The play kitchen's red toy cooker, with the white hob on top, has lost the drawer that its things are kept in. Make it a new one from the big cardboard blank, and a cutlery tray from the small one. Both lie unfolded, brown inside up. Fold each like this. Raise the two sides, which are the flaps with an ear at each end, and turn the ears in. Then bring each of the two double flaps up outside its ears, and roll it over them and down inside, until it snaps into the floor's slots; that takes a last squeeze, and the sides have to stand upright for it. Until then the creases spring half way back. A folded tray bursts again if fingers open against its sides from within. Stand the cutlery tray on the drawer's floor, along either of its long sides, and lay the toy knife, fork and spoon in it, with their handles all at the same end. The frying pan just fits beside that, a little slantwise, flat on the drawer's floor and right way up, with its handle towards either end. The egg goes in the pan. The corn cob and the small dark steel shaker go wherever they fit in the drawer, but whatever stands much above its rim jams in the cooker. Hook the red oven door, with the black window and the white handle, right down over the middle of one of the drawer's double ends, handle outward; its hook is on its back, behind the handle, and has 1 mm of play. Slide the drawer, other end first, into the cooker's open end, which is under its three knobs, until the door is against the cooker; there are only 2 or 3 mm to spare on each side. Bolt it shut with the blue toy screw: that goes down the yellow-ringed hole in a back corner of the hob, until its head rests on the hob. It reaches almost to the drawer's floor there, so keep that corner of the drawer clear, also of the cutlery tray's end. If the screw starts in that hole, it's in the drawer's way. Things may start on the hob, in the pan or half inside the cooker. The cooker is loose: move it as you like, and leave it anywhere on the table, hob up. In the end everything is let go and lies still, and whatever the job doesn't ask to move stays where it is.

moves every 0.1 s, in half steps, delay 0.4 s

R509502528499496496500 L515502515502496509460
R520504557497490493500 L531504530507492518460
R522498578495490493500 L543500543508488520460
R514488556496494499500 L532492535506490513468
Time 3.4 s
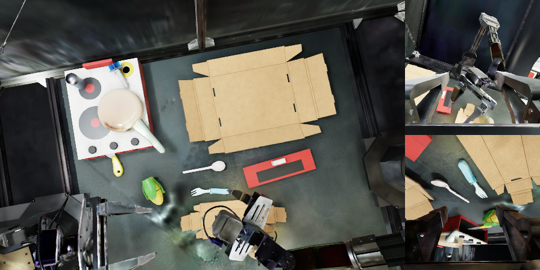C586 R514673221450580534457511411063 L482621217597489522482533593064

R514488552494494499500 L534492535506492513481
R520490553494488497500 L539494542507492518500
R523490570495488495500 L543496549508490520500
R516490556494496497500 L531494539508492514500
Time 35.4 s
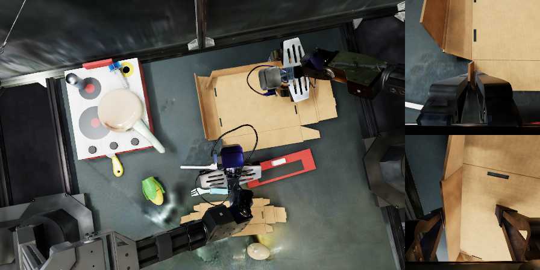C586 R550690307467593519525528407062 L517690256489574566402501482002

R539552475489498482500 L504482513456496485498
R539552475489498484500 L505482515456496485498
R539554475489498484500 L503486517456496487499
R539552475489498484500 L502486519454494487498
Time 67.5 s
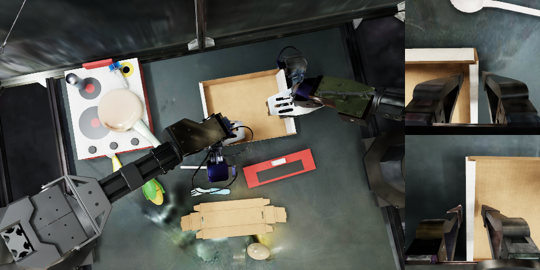C586 R559691281499600500402499481023 L506692264499600499599501516023

hold
hold
hold
hold
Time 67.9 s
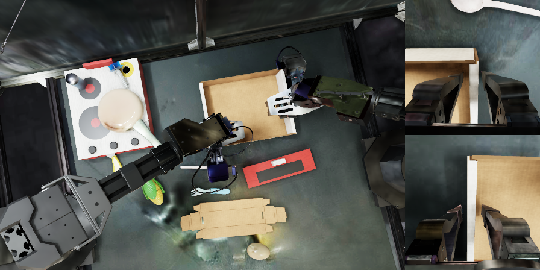C586 R560691281500600500402500481023 L507691264499600499599501517023

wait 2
R500476500 L498478498
R500452500 L498454498
R494424491499494506511 L506420481501500494500
R489410484498486510511 L511398465502502488500
R485434471496480511506 L518426440503504482500
R481460462496474511500 L515464423504504480500
R480478455496472511500 L512492415502504480500
R486486467497480507500 L506500438501502486500
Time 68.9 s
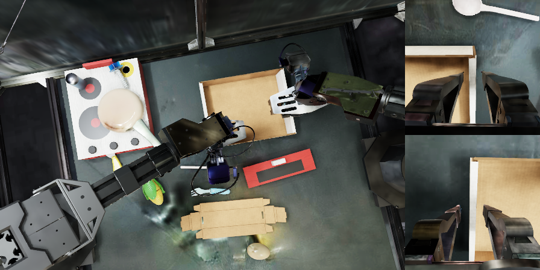C586 R560684281501600499402501480031 L507683263500600499599500517023

R488492465496480509500 L505502440501502486500
R489494461496478509500 L507506432501502484500
R488494455498474512500 L511506421502502480500
R491496464498480510500 L508506438501502486500
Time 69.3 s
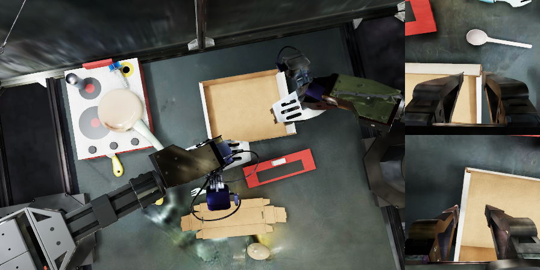C586 R557677276495600496406495467033 L511675250512599501598488514023

R491498464498480510500 L506506438501502486476
R491498462498478510500 L507506434501502484476
R486498455498474512500 L511506421503504482489
R491498464498480510500 L508506438503504486500
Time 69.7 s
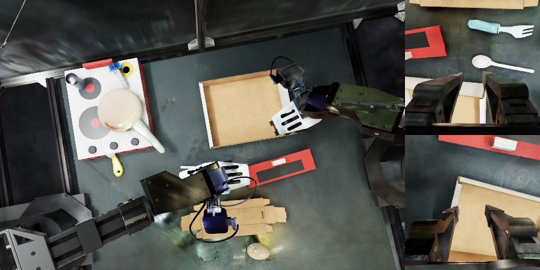C586 R555677270491599494411489456033 L513675239523597502597477512023

R491498464498480510500 L505508440503502486500
R491498462498478510500 L504510438503500484500
R486496455498474512500 L509510422503502482500
R493498464498480510500 L505510440502504488500
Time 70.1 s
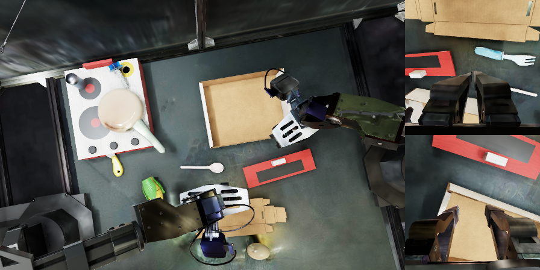C586 R553677264487599492418484445033 L516674227533594503594467510000

R489498461500480512500 L503532452502504488500
R488498455499474514500 L502554458502502488500
R489498453499474514500 L502560458502502488500
R486498446499470514500 L497548471
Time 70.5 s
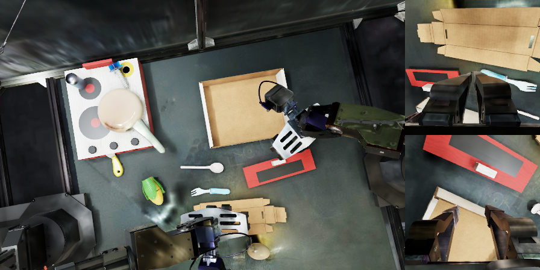C586 R551676259482598489426479435033 L518674215543590504590457509000

R482498437501466518500 L492532490
R479496429502462521500 L489524502
R479496427502460523500 L489522502
R481498429504460523500 L487524502
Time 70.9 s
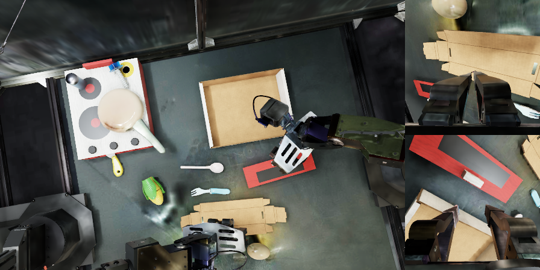C586 R548676252477596486438475426033 L521679207551586505586449507000

R481498431503462525500 L487524504
R481498429504464523500 L491516502
R481498431504466523500 L495510503
R482500433506466523500 L498504502
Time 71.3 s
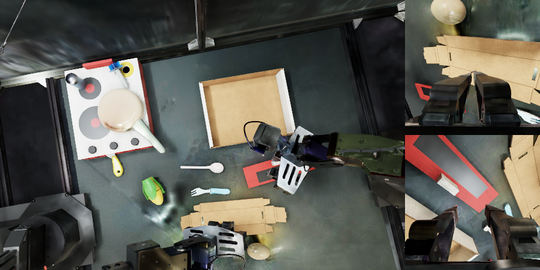C586 R544676241470594481460470413033 L521680206552586504585448506000

R485506442506470522500 L498502502
R491510453503478515500
R496520469502484511500
R498526479503490507500
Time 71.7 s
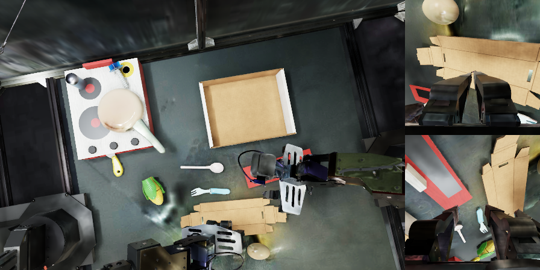C586 R540676230461589477486469406033 L520682206550586504586450507000

R501528486501492504500
R503524486502494502500
R504522489502494502500
R504522489502494502500
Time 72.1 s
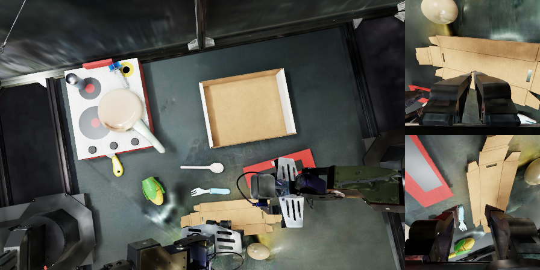C586 R537677223456586474501471404033 L519682206550586504586450507000

R504522491502494502500
R504520491
R505516493
R507512493
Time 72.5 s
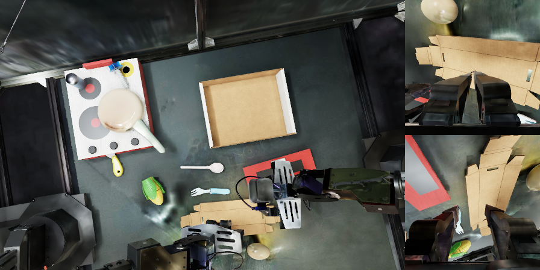C586 R537680221454585473506472404033 L519682206550586505586450507000

R507508495
R507508495
R507506495
R507506495
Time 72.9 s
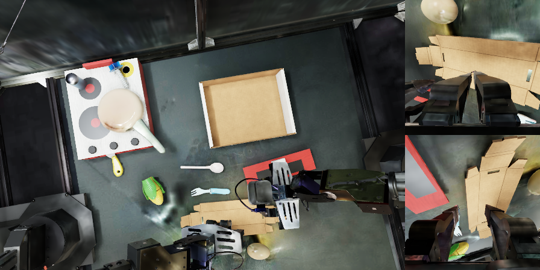C586 R536682220454584473508473404033 L519682206550586505586450507000

R505504497
R504504499
R502504498
R500500500
hold
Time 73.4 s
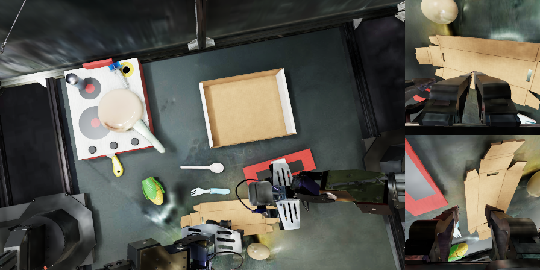C586 R537682220454584472508473404033 L519682206550587505586450507000

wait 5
R502522500 L495530503
R502544500 L487560506
R502538500 L489554506
R502530500 L493538503
R502528498 L498530502
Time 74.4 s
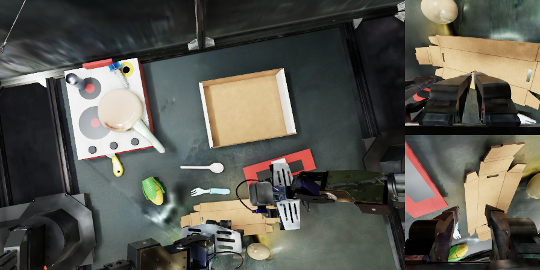C586 R537683220454585472508473404033 L519683206550586504586450507000

R501524496 L498522502
R501518496 L498512502
R500510498 L482522501500500508500
R504508499 L471534501500500512500
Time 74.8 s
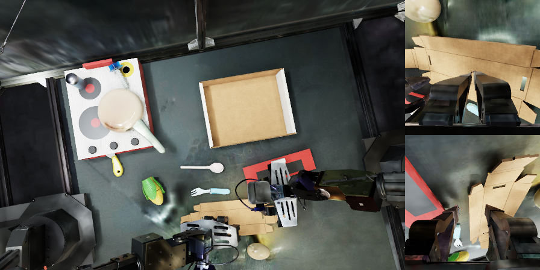C586 R537689220454585473509474404033 L518691207550586504586450507000

R504508499 L471532501500500512500
R504508499 L465538499499500516500
R506508499 L459542500501500518500
R506508499 L455546500500500520500
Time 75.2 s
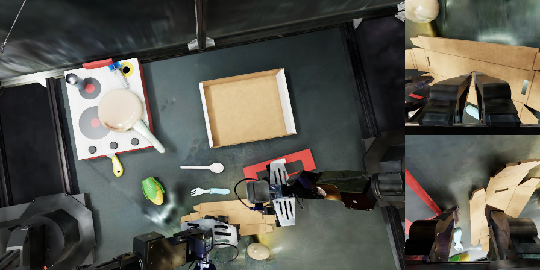C586 R537691220453584473508473404033 L519692207551586504586449507000

R506508499 L451550499500500522500
R506508499 L447554500499500524500
R506508499 L443558499499500526500
R504508499 L439562498499500526500
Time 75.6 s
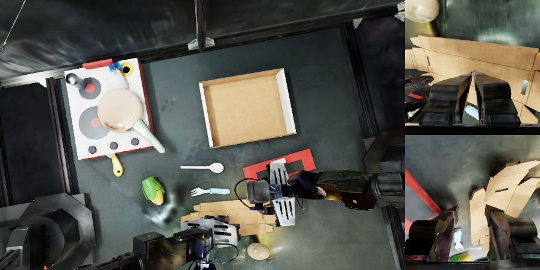C586 R537691220453584473508473404033 L519692207551586504586449507000

R506508499 L437562498499500528500
R506508499 L437562498499500528500
R506508499 L437562498499500528500
R506508499 L437562498499500526500
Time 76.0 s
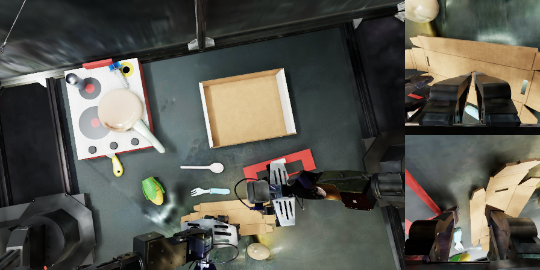C586 R537691220453584473508473404033 L519692207551586504586449507000

R506508499 L439562498501500527500
R506508499 L439562498501500527500
R506508499 L439562498499500526500
R506508499 L439562498499500526500
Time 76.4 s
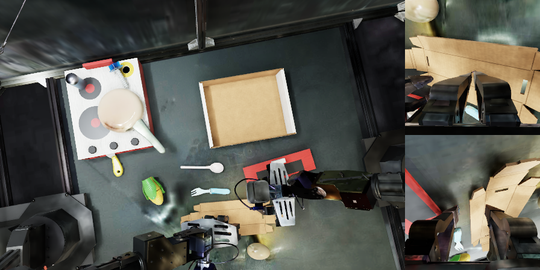C586 R537691220453584473508473404033 L519692207550586504586449508000

R506508499 L439562498499500526500
R507504493 L439562498499500526500
R506500489 L439562498499500526500
R507498485 L439562498499500526500
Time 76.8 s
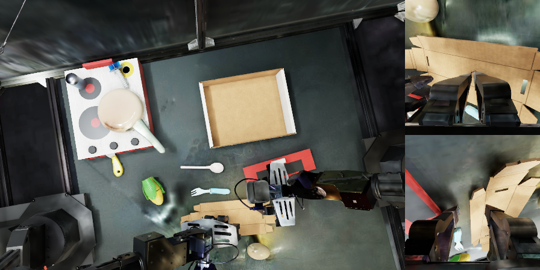C586 R537691220453584473508473404033 L519692207550586504586450508000

R506498481 L439562498501500527500
R504498478 L439562498501500527500
R503500484 L439562498499500526500
R502500492 L439562498499500526500
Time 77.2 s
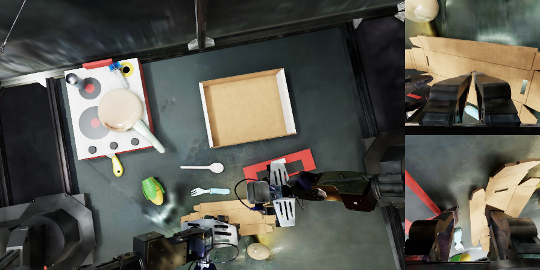C586 R537691219454584473507474404033 L519692207550586504586450508000

L439562498499500526500
L439562498499500526500
L439562498499500526500
L439562498499500526500
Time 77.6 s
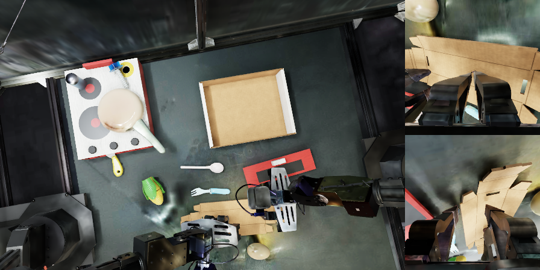C586 R538691217454585473508473404033 L519692207550586504586450508000

L439562498499500526500
L439562498501500527500
R501498494 L439562498501500527500
R500496488 L439562498499500526500
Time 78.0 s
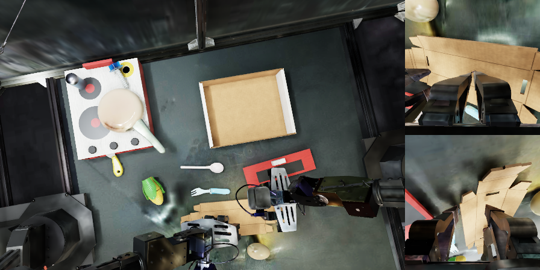C586 R538691216454585473508474404033 L519692207550586504586450508000

R501492482 L439562498499500526500
R502486480 L439562498499500526500
R503482474 L439562498499502526500
R501476472499494504500 L439562498499502526500
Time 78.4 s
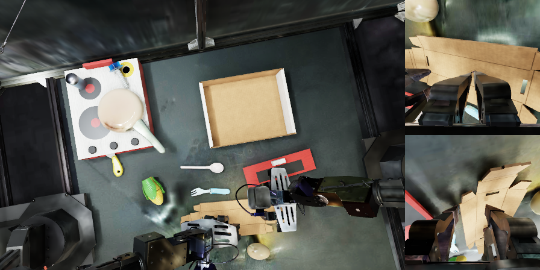C586 R538691216454585473507473404034 L519692207550586505586450508000

R498474469499494504500 L439562498499500526500
R498476467499494504500 L439562498499500526500
R497482473513494507500 L439562498501500527500
R499488475519494508500 L439562498501500527500
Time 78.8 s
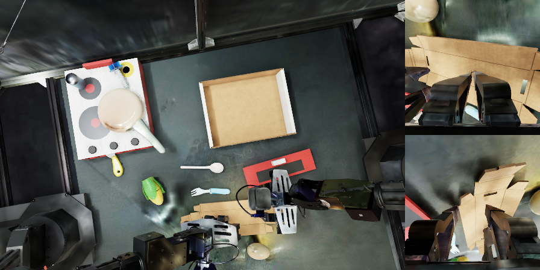C586 R538691216455585474505474404034 L519692207550586504586450507000

R496490477523490508500 L439562498499500526500
R494498487527486509492 L439562498499500526500
R493504495531486510492 L439562500499500526500
R493512505531488508477 L439562498499500526500
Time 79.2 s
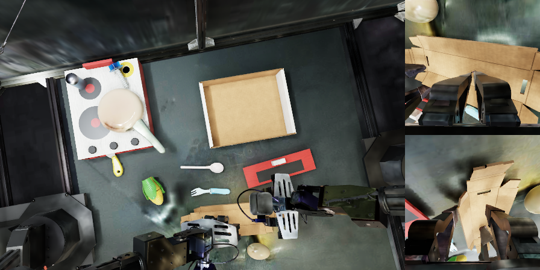C586 R539690214454586477503476403035 L519692207550586504586450507000

R491514513531488508480 L439562498499500526500
R491508506521488506481 L439562498499500526500
R492502500511488504492 L439562498499500526500
R494504501506494501500 L439562498499500526500
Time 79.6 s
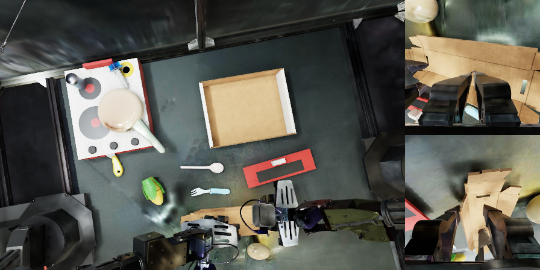C586 R539691213453587489503489401024 L519692207550586504586450507000

R494504499 L439562498499500526500
R500510502 L439562500501500527500
R503514505503500496499 L439562500501500527500
R509518508503500494499 L439562498499500526500
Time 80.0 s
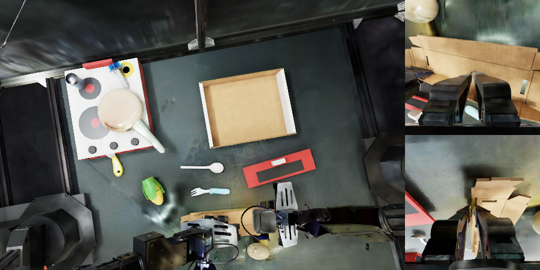C586 R539692214451587496507499400003 L518692207550586504586450507000

R510520510503502493499 L439562498499500526500
R514524513504502491499 L439562500499500526500
R518528514504502491499 L439562498499500526500
R521532516504502489499 L439562498499500526500
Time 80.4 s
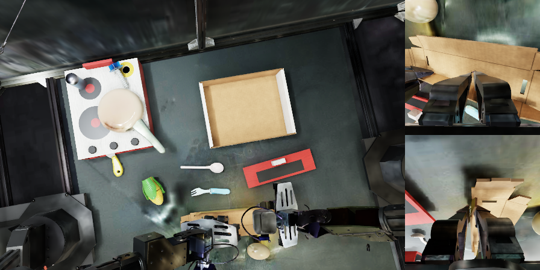C586 R539692214451587496508500400002 L518692207550586504586450507000

R523536519506504489499 L439562498499500526500
R523534517506504489499 L439562498499500526500
R523534517506502489499 L439562498499500526500
R523534517506502489499 L441562501501500527500
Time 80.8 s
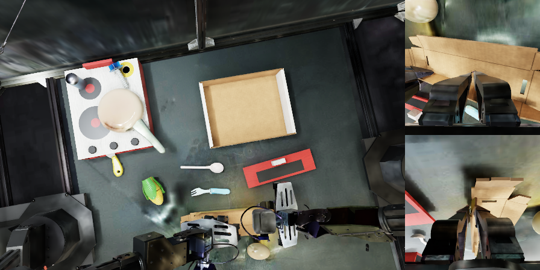C586 R539692214451587496507499400002 L518692207550586504586450507000

R523534517506502489499 L439564500501500527500
R523534517506502489499 L439564498499500526500
R523534517506502489499 L439564498499500526500
R523534517506502489499 L439562500499500526500
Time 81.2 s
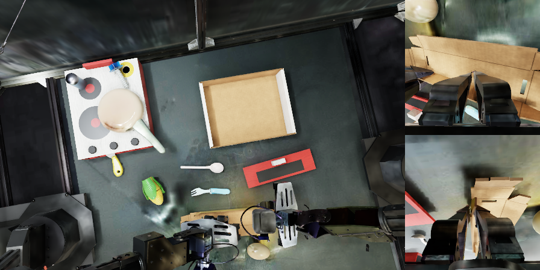C586 R539692214451587496506499400002 L518692207550586504586450507000

R523534517506502489499 L439564498499500526500
R523534519506502489499 L439562498499500526500
R523534519506502489499 L439564498499500526500
R523534519506502489499 L455540500501500518500
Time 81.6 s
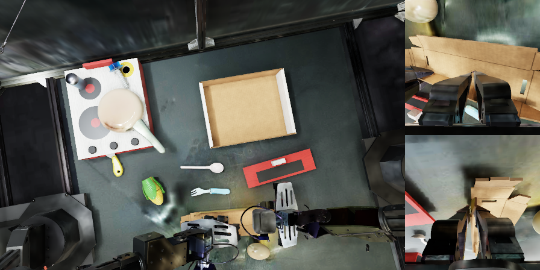C586 R539692214451587496506499400002 L518692207550586504586450507000

R523534519506502489499 L471518501502500511500
R523534519506502489499 L487496502501502504500
R523534519506502489499 L504478501501502496500
R523534519506502489499 L478462498505496497540
R523534519506502489499 L450448496509492498540
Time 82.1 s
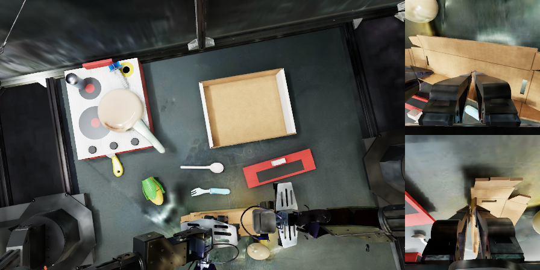C586 R539692214451587496506499400002 L518692207550587504586450508000

R521534516506502489499 L445446489519486498540
R523534519506502489499 L449456478527482499534
R523534519506502489499 L465466471529484499521
R523534519506502489499 L479472470526490501508
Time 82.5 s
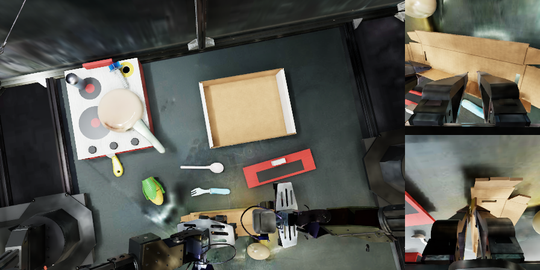C586 R539692214451587496506499400002 L515689208549587507586451510020

R523534519506502489499 L488478475522490500500
R523534519506502489499 L494480480516492499500
R523534519506502489499 L505482487489458484500
R523534519506502489499 L509486494464424467500
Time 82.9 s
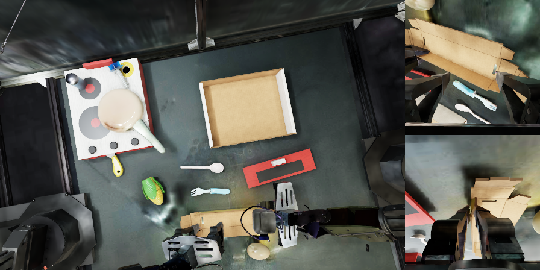C586 R539692214451587496506499400002 L506683204546585524584449517063

R523534519506502489499 L511488496451406458500
R523534519506502489499 L511490498449404458500
R523534519506502489499 L511490498447402457500
R523534519506502489499 L510488500447402457500
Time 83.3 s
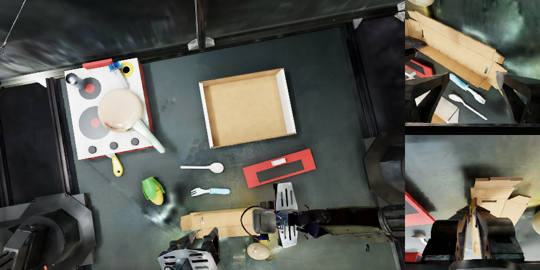C586 R539692214451587496506499400002 L504681201544584533577446534063

R523534519506502489499 L511488496473434470500
R523534519506502489499 L514488490497468485500
R523534519506502489499 L515492485511488494500
R523534519506502489499 L514496478513492498500
